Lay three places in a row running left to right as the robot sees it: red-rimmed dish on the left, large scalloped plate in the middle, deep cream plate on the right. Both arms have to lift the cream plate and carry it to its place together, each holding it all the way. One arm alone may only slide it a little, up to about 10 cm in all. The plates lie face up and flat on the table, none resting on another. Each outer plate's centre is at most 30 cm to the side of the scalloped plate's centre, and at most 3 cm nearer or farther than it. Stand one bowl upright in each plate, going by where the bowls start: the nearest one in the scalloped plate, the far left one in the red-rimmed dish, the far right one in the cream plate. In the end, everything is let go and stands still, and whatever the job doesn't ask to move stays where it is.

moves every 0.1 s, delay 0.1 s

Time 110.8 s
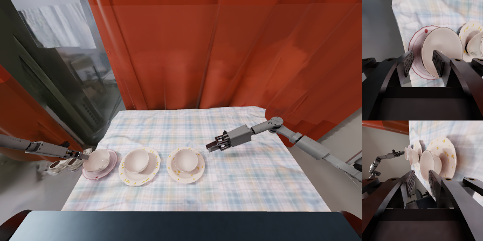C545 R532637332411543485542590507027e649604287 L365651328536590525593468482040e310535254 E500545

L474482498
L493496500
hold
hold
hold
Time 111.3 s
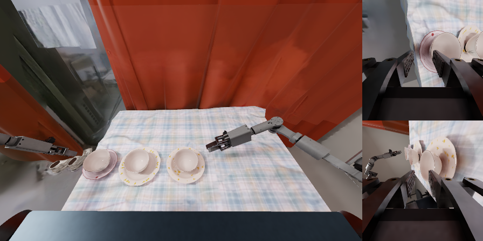C545 R532637332411543485542590507027e649604287 L356643328535590526593469482040e311524252 E500545

hold
hold
hold
hold
hold
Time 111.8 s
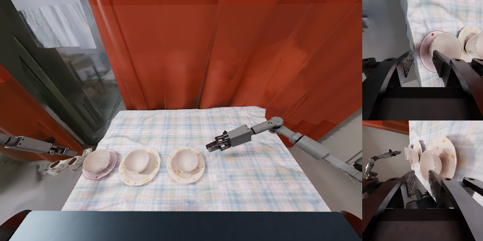C545 R532637332411543485542590507027e649604287 L356643328535590526593469482040e311524252 E500545

hold
hold
hold
hold
hold
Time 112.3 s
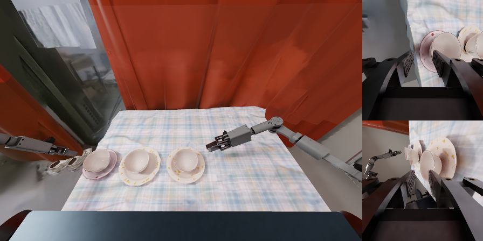C545 R532637332411543485542590507027e649604287 L356643328535590526593469482040e311524252 E500545

done
